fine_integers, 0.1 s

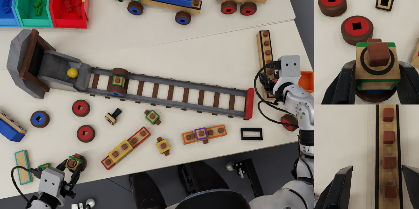R 349 -312 65, 69 -6 -72, -11 -99 -2, 48. L 192 283 62, 72 -47 -51, -54 -84 2, 31. Camera 138 62 822, 23 -4 -97, -17 -98 0
34930,-31217,6457,28846,-1768,11716,4815,19221,28314,6198,24060,-6851,13644,3126

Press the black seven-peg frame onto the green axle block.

34936,-32493,5863,28639,-2237,11518,4776,19216,28311,6189,24053,-6852,13637,0
